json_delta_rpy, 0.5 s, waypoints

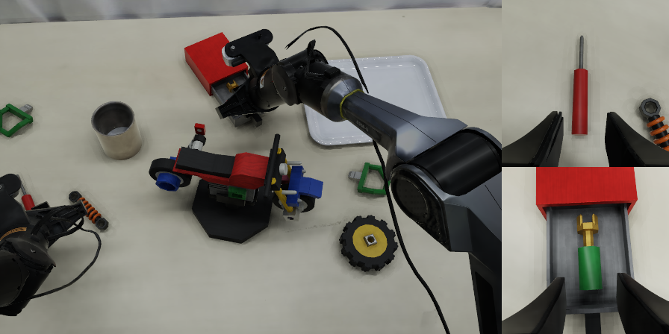R 497 -24 56, 46 26 -85, 49 -87 0, 36. L 273 316 59, 59 31 -74, 46 -89 0, 33. Camera -6 20 737, 47 -5 -88, -4 -100 4

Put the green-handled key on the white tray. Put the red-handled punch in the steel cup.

{"right": {"position": {"x": 2.3, "y": 1.1, "z": 2.6}, "rotation": {"roll": 0.4, "pitch": -0.7, "yaw": 0.0}}, "left": {"position": {"x": 11.5, "y": 7.6, "z": -11.8}, "rotation": {"roll": 0.3, "pitch": -0.6, "yaw": 0.4}, "grip": 0.34}}
